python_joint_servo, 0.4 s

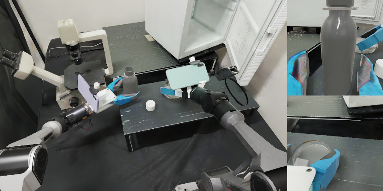R joints 0 63 -44 10 20 126, 393 -275 176, 82 -4 -57, -4 -100 1, 96. L joints -7 111 -64 69 -66 94, 438 -92 203, 31 -95 0, -95 -31 1, 74. Camera -115 31 776, 63 -20 -75, -31 -95 -1
right.servo_j([-0.003, 1.093, -0.761, 0.177, 0.346, 2.205])
right.gripper.move(0.096)
left.servo_j([-0.125, 1.929, -1.124, 1.198, -1.152, 1.632])
left.gripper.move(0.074)

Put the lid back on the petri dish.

right.servo_j([-0.002, 1.163, -0.805, 0.187, 0.325, 2.197])
right.gripper.move(0.095)
left.gripper.move(0.075)
